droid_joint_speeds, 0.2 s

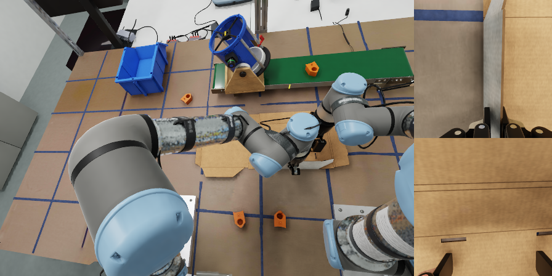R joints 91 -82 134 -136 -80 89, 365 -192 10, -14 17 -98, -99 -5 13, 88. L joints -138 -113 -114 -43 90 -140, 262 -117 32, 0 0 -100, 100 5 0, 13. Camera -2 2 859, 40 24 -89, 9 -97 -22

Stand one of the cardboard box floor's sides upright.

[0.00, 0.00, 0.00, 0.00, 0.00, 0.00, 0.00, -0.01, 0.01, -0.01, 0.00, 0.00, -0.01, 0.86]
